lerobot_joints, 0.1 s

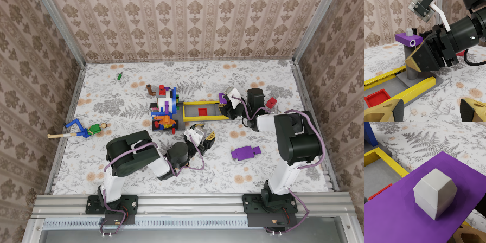R joints 8 103 44 26 -34 -21, 418 -156 72, 61 64 -47, 73 -68 2, 24. L joints -62 116 35 80 -22 -1, 268 -74 109, 76 -65 -4, -65 -76 2, 48. Camera -158 1 948, 49 3 -87, 0 -100 -3
{"right_j1.pos": 7.8, "right_j2.pos": 103.4, "right_j3.pos": 44.0, "right_j4.pos": 26.0, "right_j5.pos": -33.7, "right_j6.pos": -21.5, "right_grip.pos": 26, "left_j1.pos": -61.5, "left_j2.pos": 115.8, "left_j3.pos": 34.5, "left_j4.pos": 80.2, "left_j5.pos": -21.9, "left_j6.pos": -0.9, "left_grip.pos": 52}

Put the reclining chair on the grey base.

{"right_j1.pos": 9.8, "right_j2.pos": 104.1, "right_j3.pos": 43.9, "right_j4.pos": 27.8, "right_j5.pos": -31.9, "right_j6.pos": -19.7, "right_grip.pos": 0, "left_j1.pos": -61.5, "left_j2.pos": 115.8, "left_j3.pos": 34.5, "left_j4.pos": 80.2, "left_j5.pos": -21.9, "left_j6.pos": -0.9, "left_grip.pos": 52}
